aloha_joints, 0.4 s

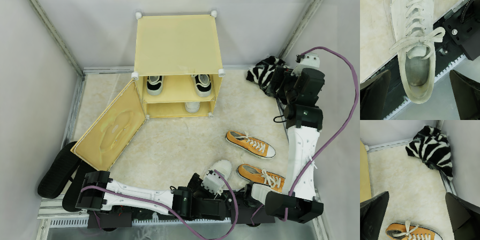R joints -15 71 85 -36 1 0, 359 -398 374, 90 -24 -37, -26 -96 -1, 85. L joints -99 99 78 -42 -31 -54, 6 -100 138, 46 -47 -75, -63 -77 10, 84. Camera -113 4 996, 47 -1 -88, -3 -100 0
[-1.727, 1.724, 1.361, -0.736, -0.540, -0.939, 0.98, -0.259, 1.236, 1.485, -0.624, 0.014, 0.002, 1.00]

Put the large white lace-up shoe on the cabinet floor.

[-1.714, 1.822, 1.329, -0.681, -0.536, -0.934, 0.99, -0.259, 1.236, 1.485, -0.625, 0.014, 0.002, 1.00]
